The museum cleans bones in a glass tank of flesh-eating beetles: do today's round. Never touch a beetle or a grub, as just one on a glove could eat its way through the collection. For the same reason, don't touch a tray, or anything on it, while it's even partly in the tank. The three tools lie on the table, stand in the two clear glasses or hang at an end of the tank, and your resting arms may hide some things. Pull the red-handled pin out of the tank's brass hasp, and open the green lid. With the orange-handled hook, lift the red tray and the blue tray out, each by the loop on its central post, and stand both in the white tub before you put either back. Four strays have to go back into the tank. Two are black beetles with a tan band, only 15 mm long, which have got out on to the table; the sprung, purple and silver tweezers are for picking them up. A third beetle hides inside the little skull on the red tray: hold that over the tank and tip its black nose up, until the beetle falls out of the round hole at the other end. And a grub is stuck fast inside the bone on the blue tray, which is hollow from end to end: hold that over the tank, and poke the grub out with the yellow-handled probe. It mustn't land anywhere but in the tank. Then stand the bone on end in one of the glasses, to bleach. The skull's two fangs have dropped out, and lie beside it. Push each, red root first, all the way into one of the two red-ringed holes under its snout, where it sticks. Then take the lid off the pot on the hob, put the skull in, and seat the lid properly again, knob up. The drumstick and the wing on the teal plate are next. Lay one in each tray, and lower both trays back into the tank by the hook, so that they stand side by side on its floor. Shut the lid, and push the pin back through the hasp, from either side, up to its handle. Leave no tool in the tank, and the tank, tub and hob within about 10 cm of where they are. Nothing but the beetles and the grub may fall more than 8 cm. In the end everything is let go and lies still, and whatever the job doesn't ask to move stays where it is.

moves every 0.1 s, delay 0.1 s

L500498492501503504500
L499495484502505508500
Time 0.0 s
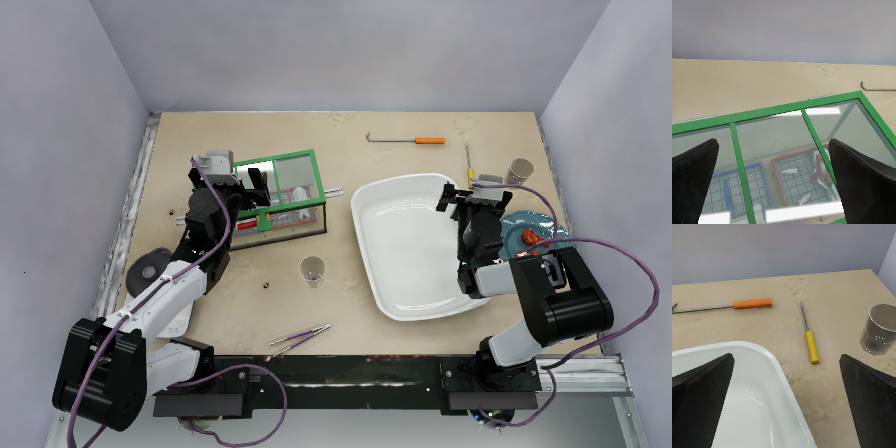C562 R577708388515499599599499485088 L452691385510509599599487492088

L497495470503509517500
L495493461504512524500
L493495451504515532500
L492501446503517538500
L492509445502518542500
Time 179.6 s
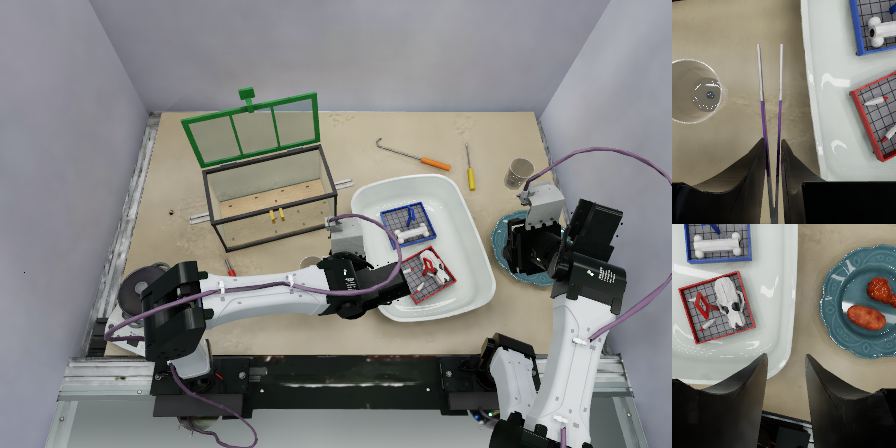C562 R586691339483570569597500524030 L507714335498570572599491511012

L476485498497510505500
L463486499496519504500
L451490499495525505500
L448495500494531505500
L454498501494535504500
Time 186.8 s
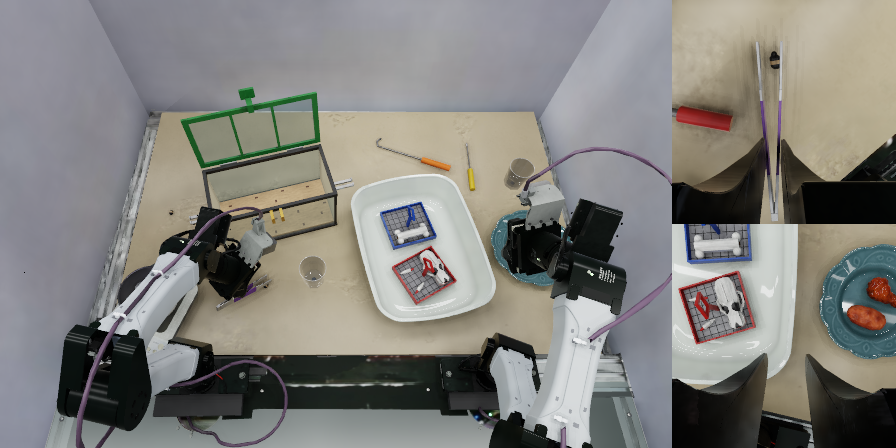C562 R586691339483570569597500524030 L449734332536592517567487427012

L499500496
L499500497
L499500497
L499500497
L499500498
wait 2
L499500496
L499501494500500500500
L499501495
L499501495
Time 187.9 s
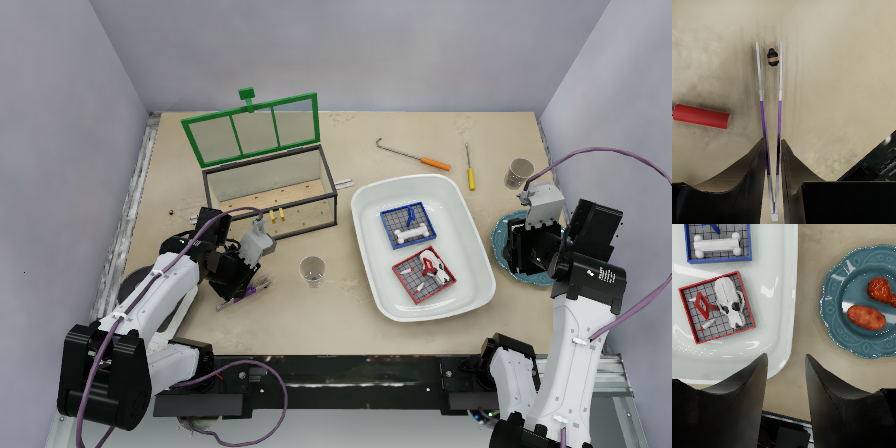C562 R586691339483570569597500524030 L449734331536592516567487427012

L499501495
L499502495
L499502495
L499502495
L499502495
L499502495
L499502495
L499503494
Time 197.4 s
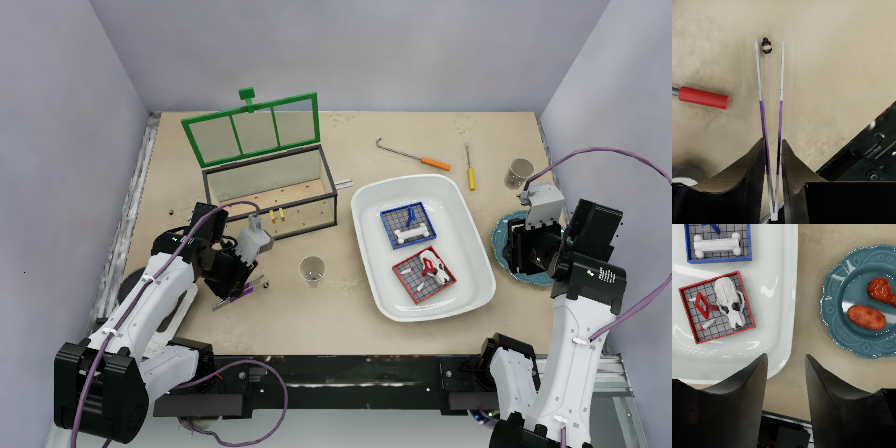C562 R586691339483570569597500524030 L449727330535592516568487428013

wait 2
L501514498499502499500
L502527495498503497500
L502533495497502497500
L501536492496502498500
L502528496498502497500
L503523498500502497500
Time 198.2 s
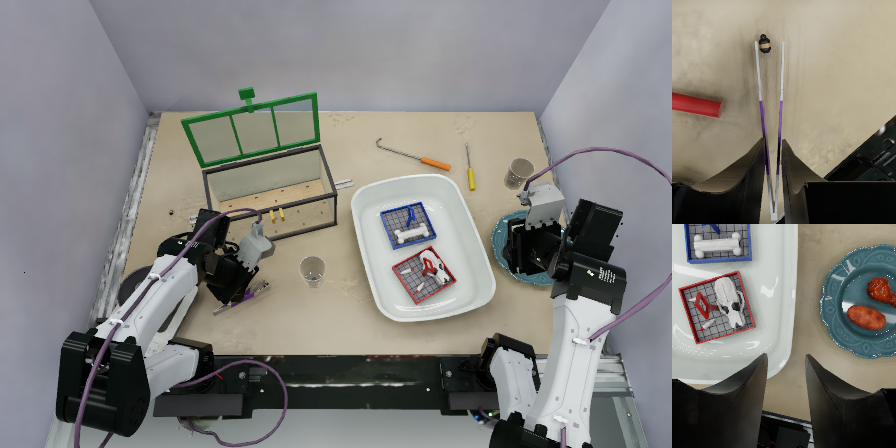C562 R586691339483570569597500524030 L448733329535593514567486427013

L502511501501501498500
L502502503501500499500
L502499502
L501499502
L501500501
hold
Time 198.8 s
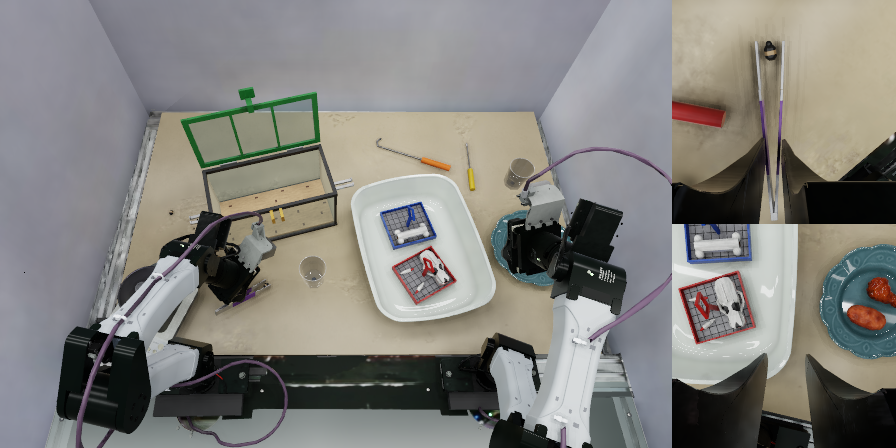C562 R586691339483570569597500524030 L448735330535592516567487427013

hold
hold
L501501500500500499494
L501501500500500499494
L501501500500500500495
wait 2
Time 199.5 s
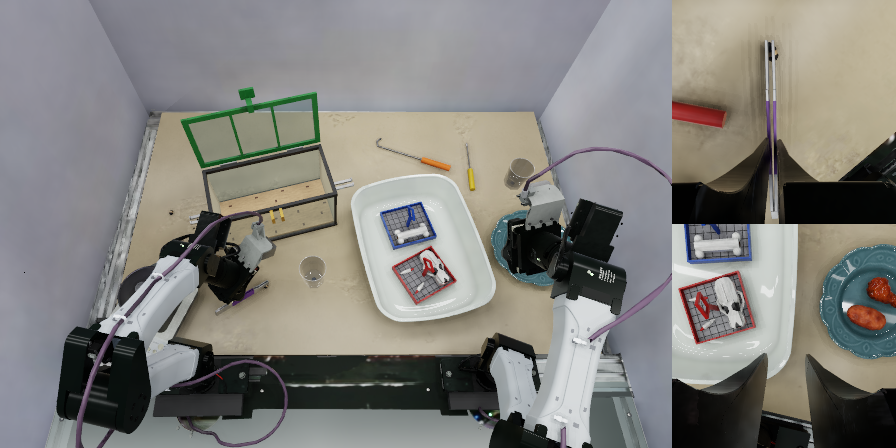C562 R586691339483570569597500524030 L448735330535592516567487427006

hold
L503492499499500498508
L505483498499500497500
L505477498499500497500
L505475497499500497500
L504483494498500497500
L503492492496500497500
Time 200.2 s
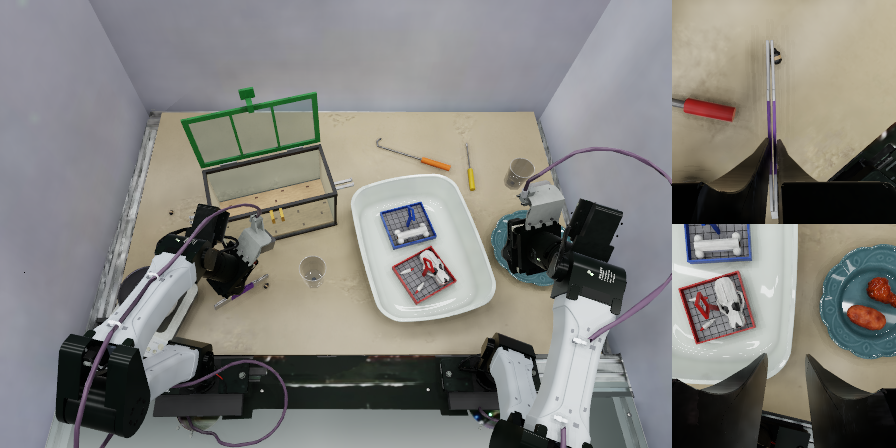C562 R586691339483570569597500524030 L449729332536592518567488427006

L501498492496500499500
L499499494498500501500
L499498496
L499498497
L499498498
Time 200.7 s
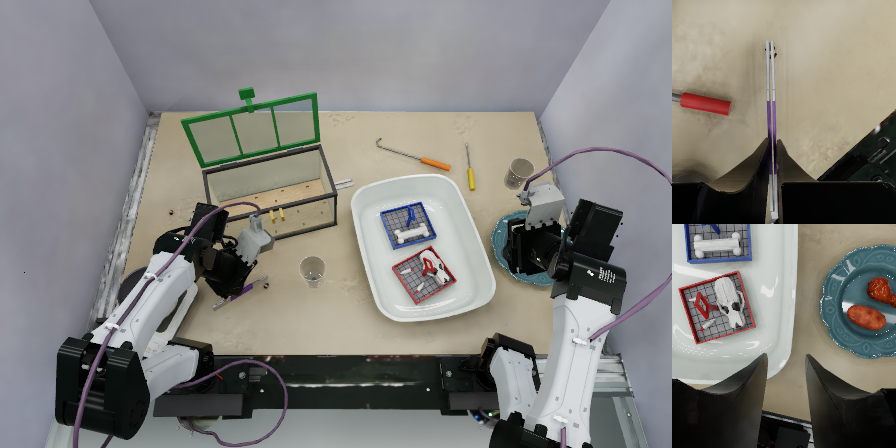C562 R586691339483570569597500524030 L449728331536592516567487427006

L499498498
L499498499
L499498499
L499498499
L499498499
L499498499
L499498499
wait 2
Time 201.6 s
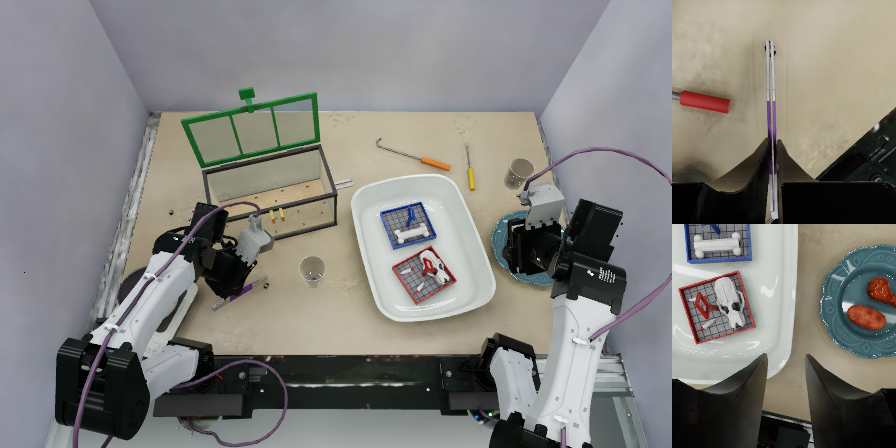C562 R586691339483570569597500524030 L449728330535592516567487427006

hold
hold
hold
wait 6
L500500500500500499514
L500501500500500499506
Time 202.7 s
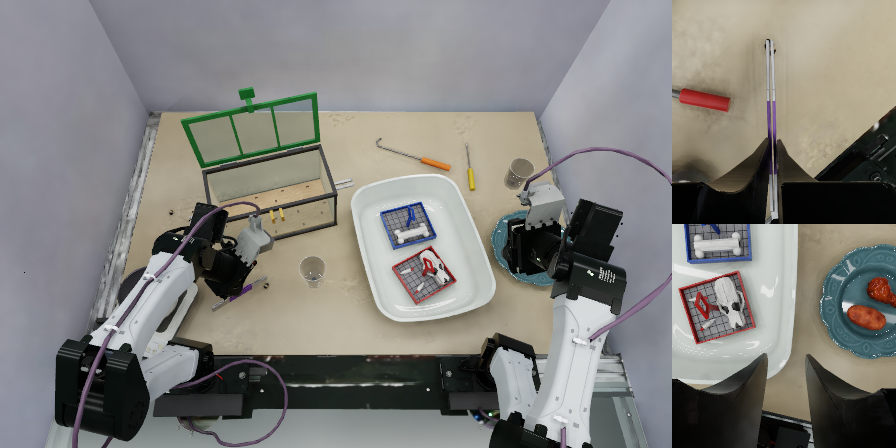C562 R586691339483570569597500524030 L448728330535592516567487427008

hold
L501500500500501499495
hold
hold
hold
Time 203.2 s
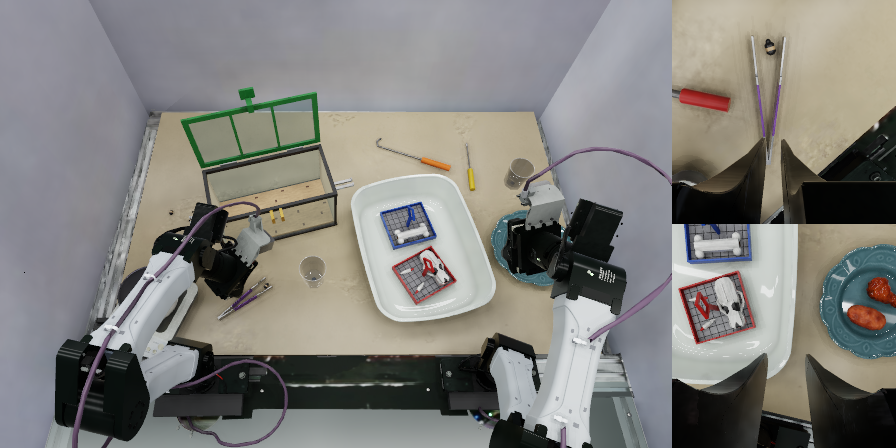C562 R586691339483570569597500524030 L448728330535592516567487427012

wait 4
L505514495498501498500
L508528490497503497500
L507533489497502497500
L505534488496502498500
L504526494
L504522498
L501511502501500501500
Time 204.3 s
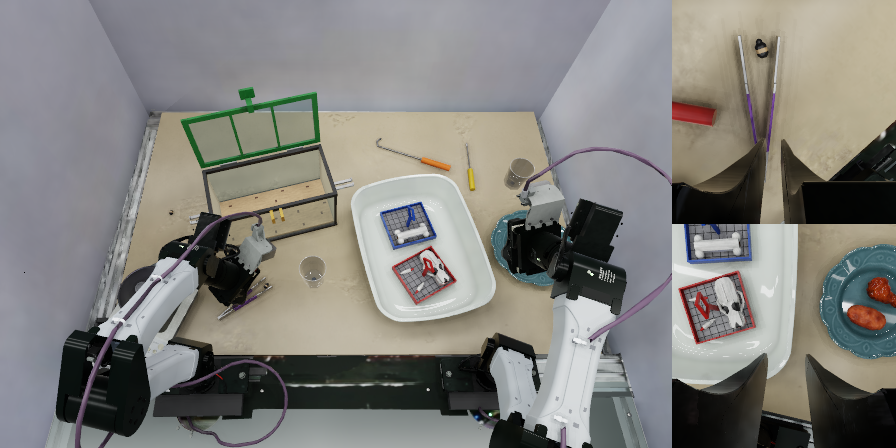C562 R586691339483570569597500524030 L449735329537592514567485427012

L497501505501499502500
L497498504
L497498503
L497500501
L497502499
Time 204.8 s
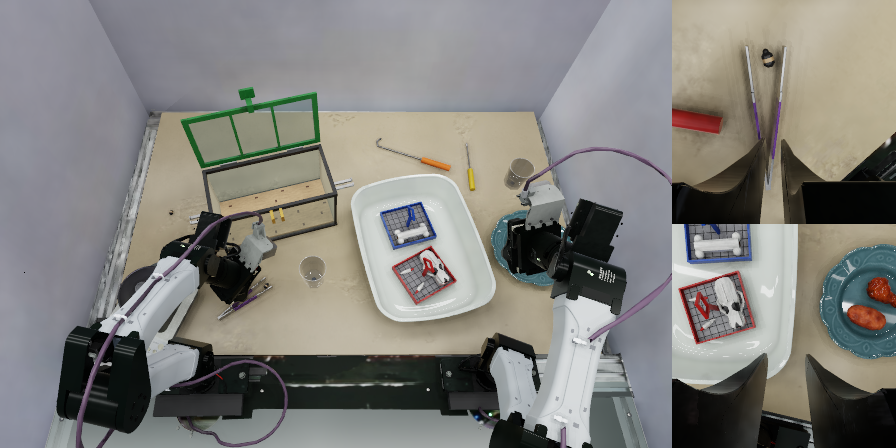C562 R586691339483570569597500524030 L450736330538591516566486427012

L497502499
L497502499
L497502499
L497502499
L497502499
L497502499
L498502499
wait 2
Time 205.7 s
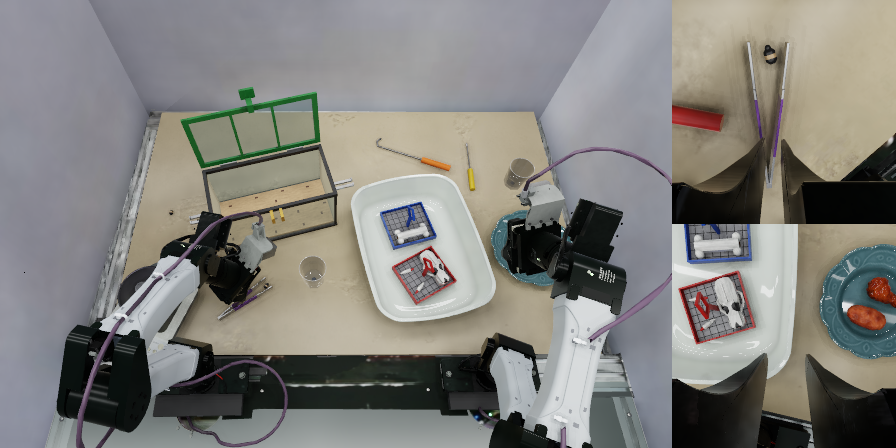C562 R586691339483570569597500524030 L449736330536592516567486427012

hold
L501505496503502498500
L502510492506504495500
L501509492513504492512
L501508493519504489512
L502503498522503487516
L504500502523504486508
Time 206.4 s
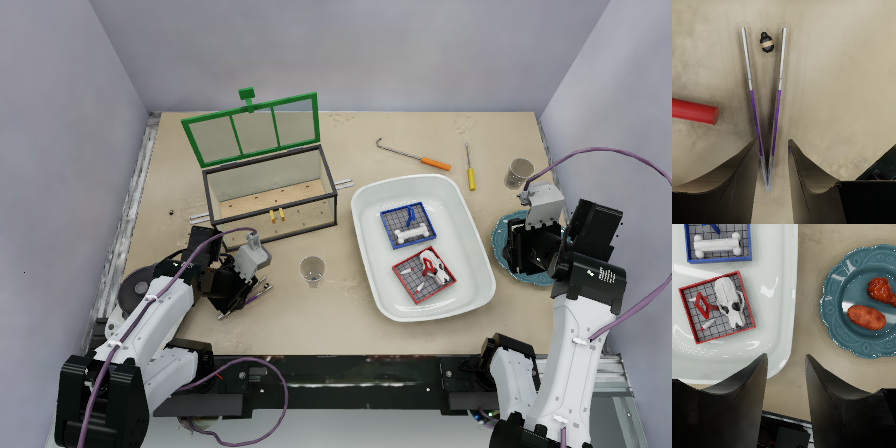C562 R586691339483570569597500524030 L447738328540588526566492425024

L506501502518505488508
L507502501513505490500
L509511499507505493500
L508519497503505495500
L507524497501504496500
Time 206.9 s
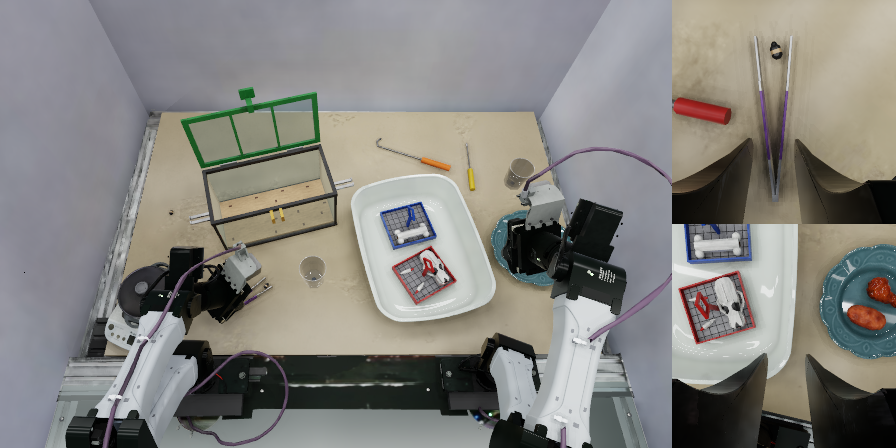C562 R586691339483570569597500524030 L447738328547578541565501424033

L507523498501503496500
L504511504503500497500
L502499507503498498500
L500500500500500500500
L500500500
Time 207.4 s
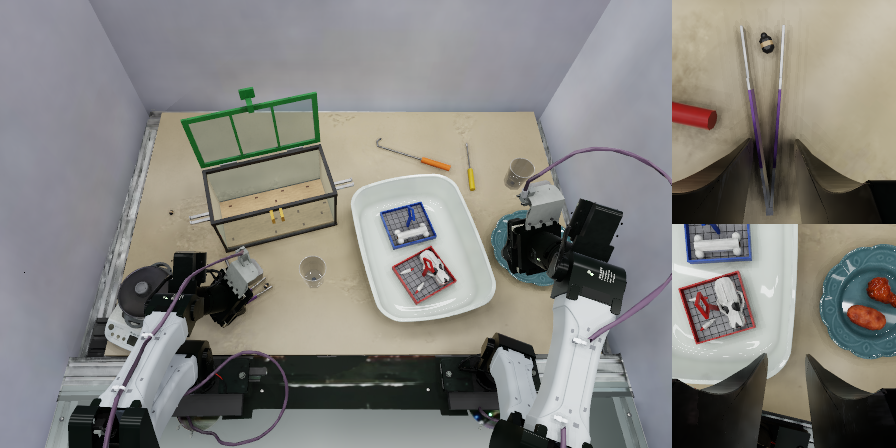C562 R586691339483570569597500524030 L447742327548579539564500423033

hold
hold
hold
hold
hold
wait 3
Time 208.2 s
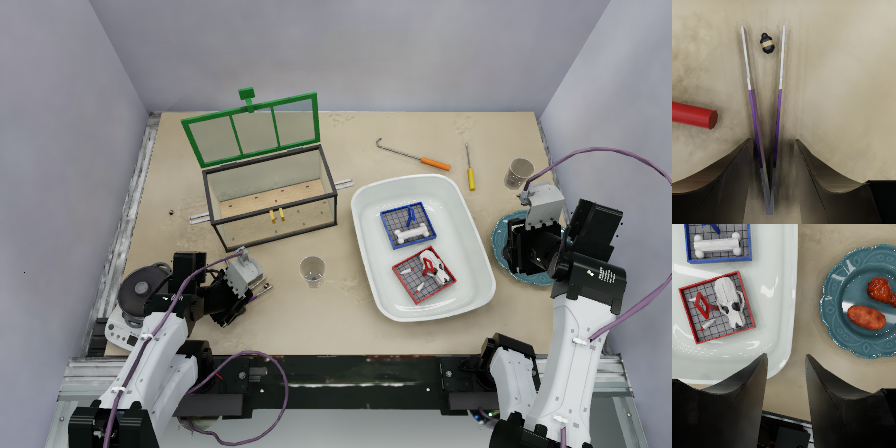C562 R586691339483570569597500524030 L447742327548579539564500423033

hold
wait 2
L500501500499500500477
L500501500499500500477
L500501500500500500483
hold
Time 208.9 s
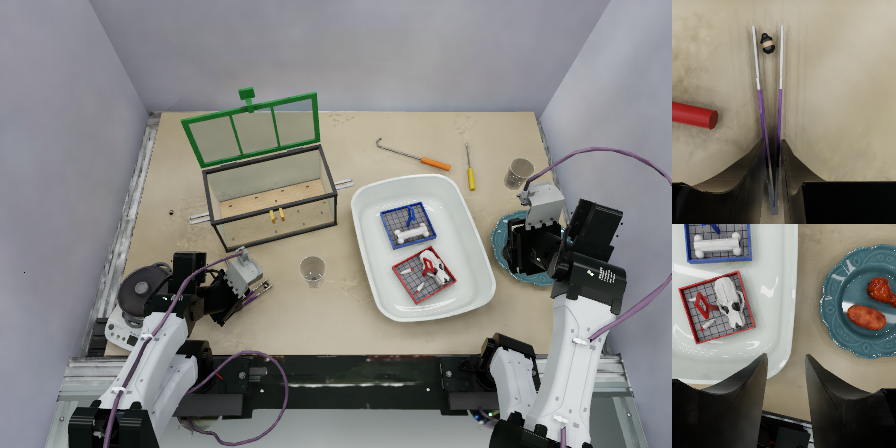C562 R586691339483570569597500524030 L447742327548579539564500423012

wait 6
L499499500497499503500
L498498501495499505500
L498499500496499505500
L498500501497499503500
hold
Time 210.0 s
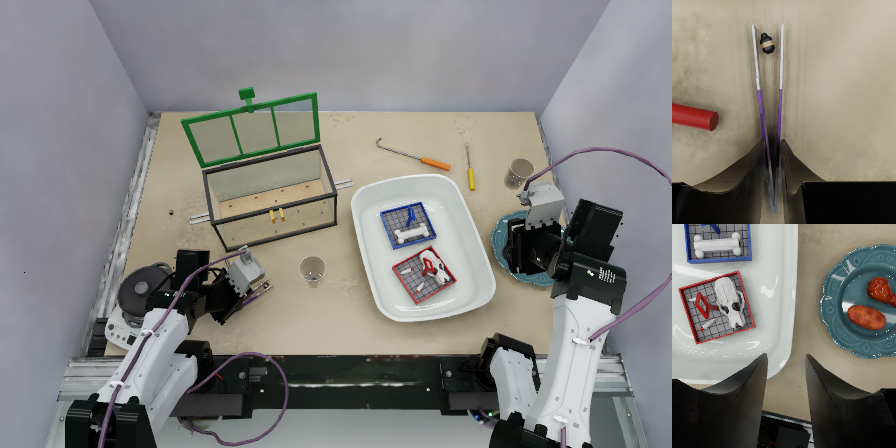C562 R586691339483570569597500524030 L447742328546581537563500422012

L498501499
L498500499
L498500499
L498500499
hold
hold
L498500499
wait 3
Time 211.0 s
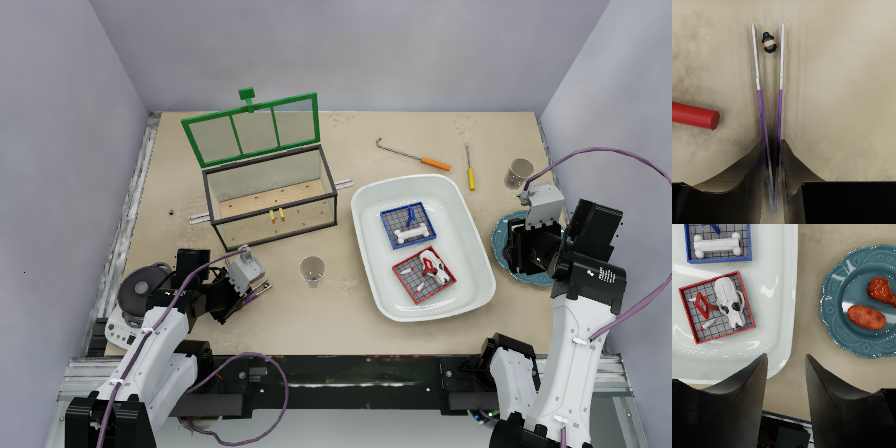C562 R586691339483570569597500524030 L447742328545581537564500423012

hold
hold
hold
hold
hold
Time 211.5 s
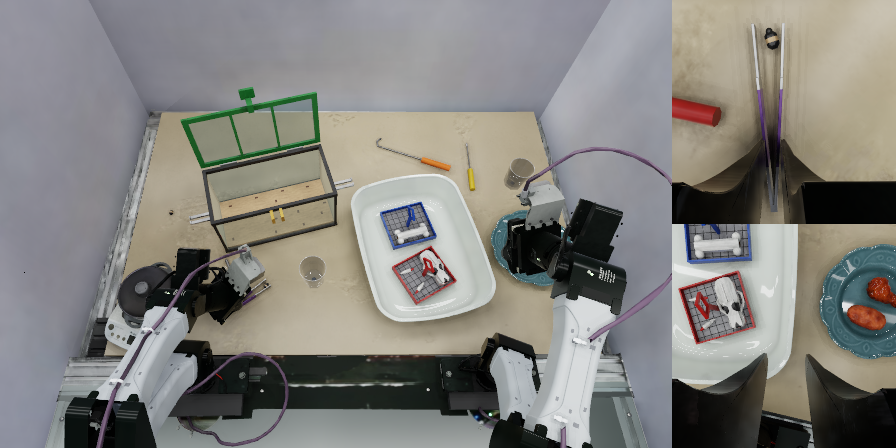C562 R586691339483570569597500524030 L446742328544582537564500424012

L502500500500501500495
L502500500501501500495
hold
hold
hold
hold
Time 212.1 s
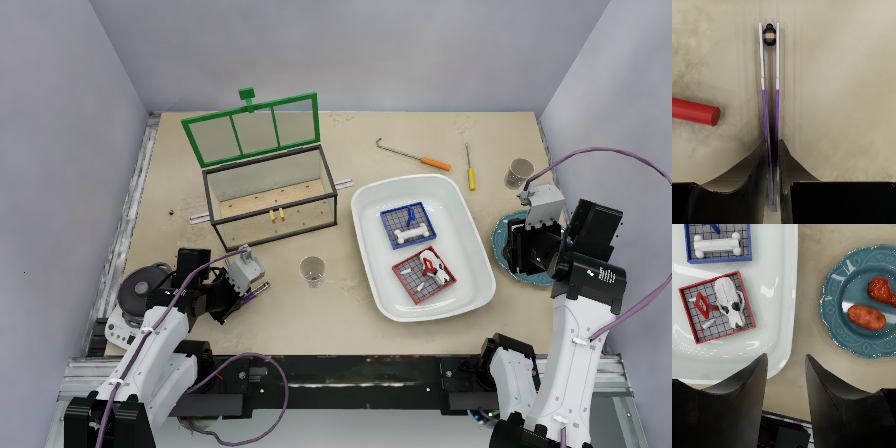C562 R586691339483570569597500524030 L446742327543582537564500423009

L501489501500500499500
L500478501500499500500
L500472501
L500470503
L500480501
L500490499
L501498499
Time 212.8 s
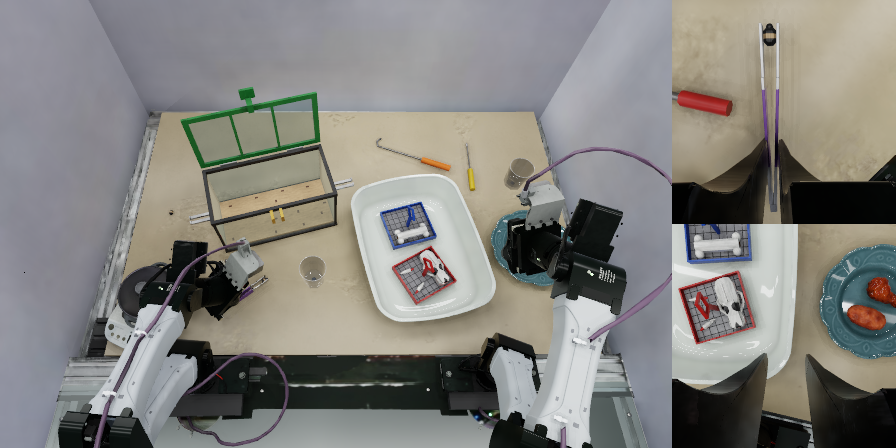C562 R586691339483570569597500524030 L446735327543583537565500424009

L502500500501501498500
L502499502
L502499503
L503499502502501498500
L503499502502501498500
L503499502502501498500
L502499502502501498500
L502499503502501498500
L502499502502501498500
L503499502
L503499502
L503499502
L502499502
L503499502502501498500
L504481510507500500500
L505463518513499503500
L501444523518497509500
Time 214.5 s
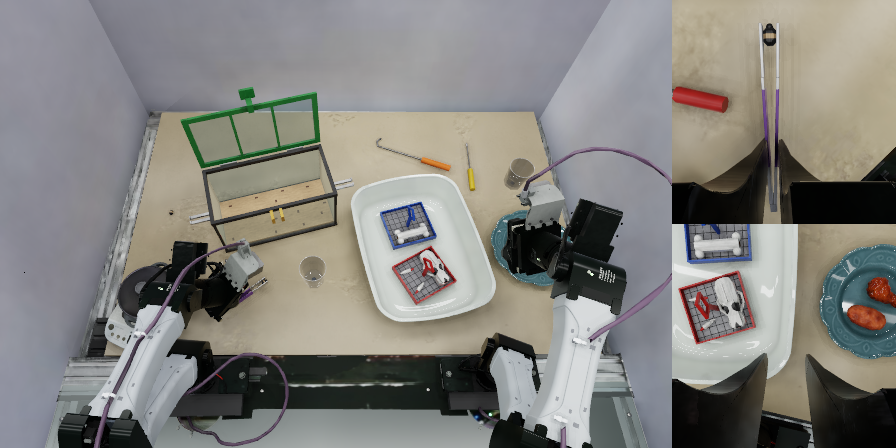C562 R586691339483570569597500524030 L446734327543583537564501424009

L495431527520495515500
L487430525519491521500
L480434523517488525500
L476435523518486527500
L473435525519484528500
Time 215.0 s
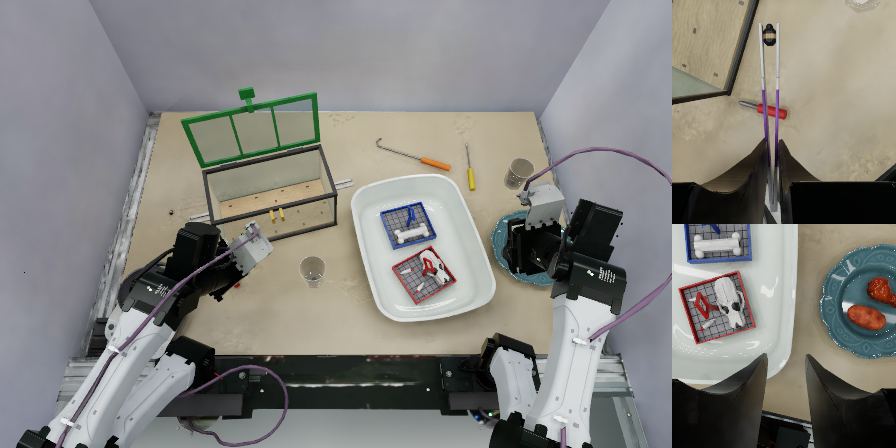C562 R586691339483570569597500524030 L448708336531576557560531426009

L473435537523484529500
L475434549526485530500
L476447562525485528500
L479458571525486526500
L484480568521489522500
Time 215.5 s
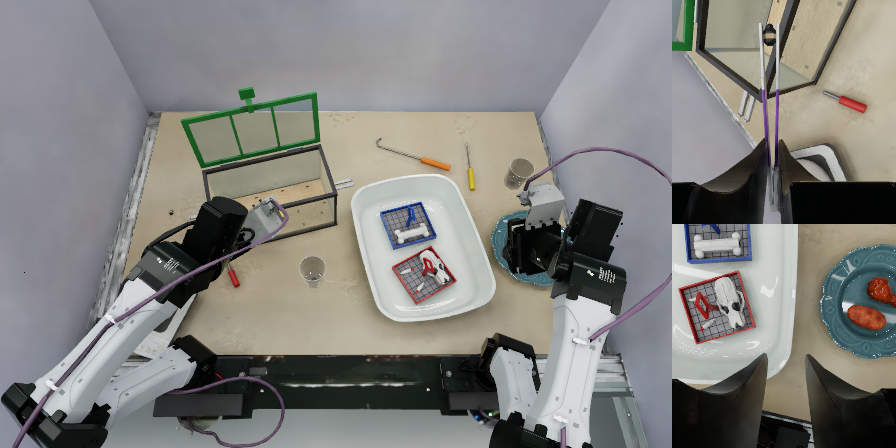C562 R586691339483570569597500524030 L444690349500569573551563441009

L486496561518491519500
L490507546516493513500
L492520533512495510500
L493519521510496506500
L494513516510496503500
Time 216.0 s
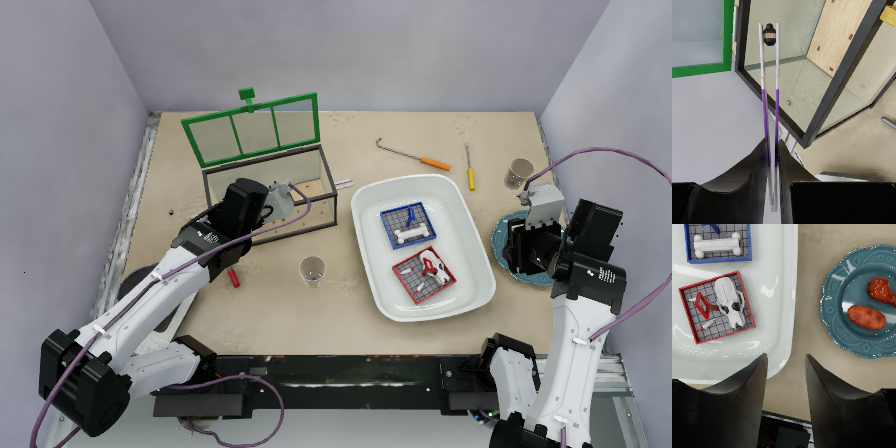C562 R586691339483570569597500524030 L442697365484560579539577450009

L494502512509496501500
L494496510508496501500
L492498505504496502500
L490503501501496504500
L490504500500496504500
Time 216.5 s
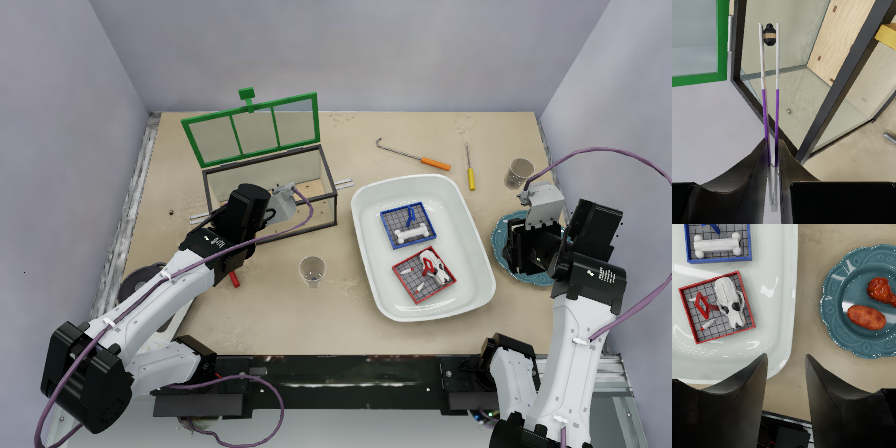C562 R586691339483570569597500524030 L443700368484556581539579453009

L490504500500496504500
L490503500500496504500
L490502500500496504500
L489502500501496504500
L490502500501496504500
L490501500501496504500
L490501500501496504500
L490501500501496504500
L490501500501496504500
L490501500501496504500
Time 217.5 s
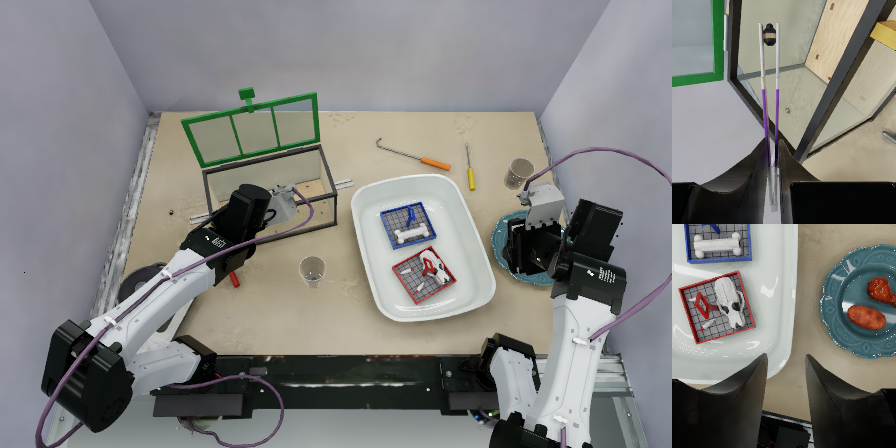C562 R586691339483570569597500524030 L443700367484557581538579452009

L491501500501497503500
L493500501501498502500
L497499502
L499497502
L500497502
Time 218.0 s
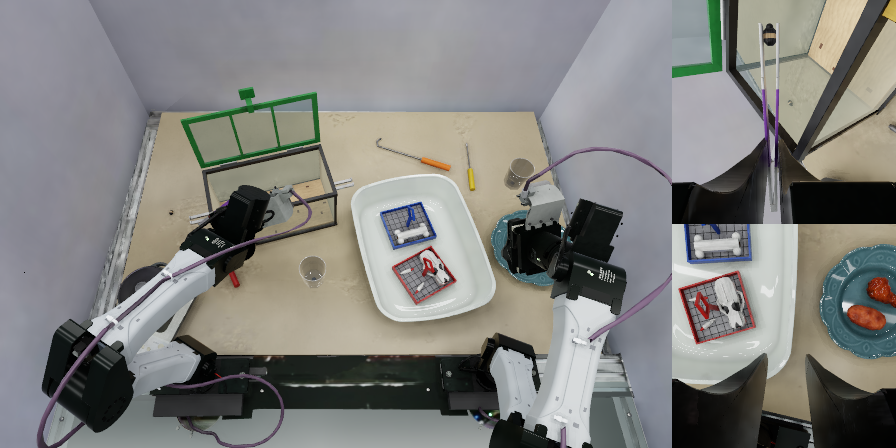C562 R586691339483570569597500524030 L440701367480557580537580452009

L500497502
L500497502
L500497502
L500497502
L501498502
L501498501
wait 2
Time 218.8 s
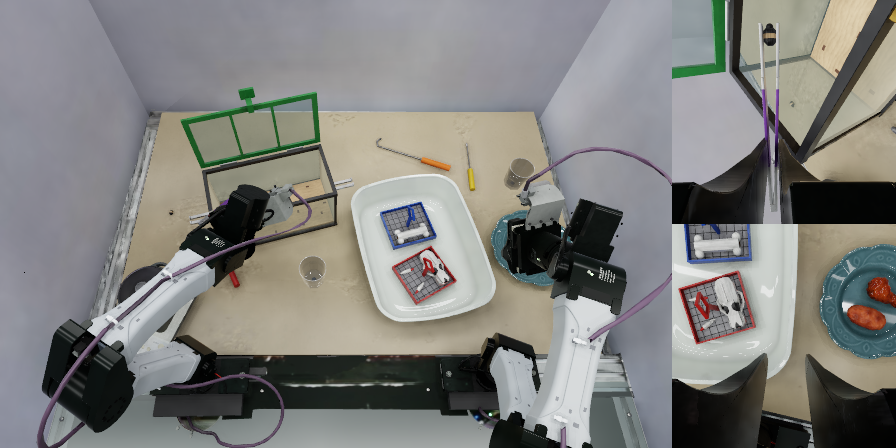C562 R586691339483570569597500524030 L440701367480556580537580453009

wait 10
L500500500500500500504
hold
hold
hold
hold
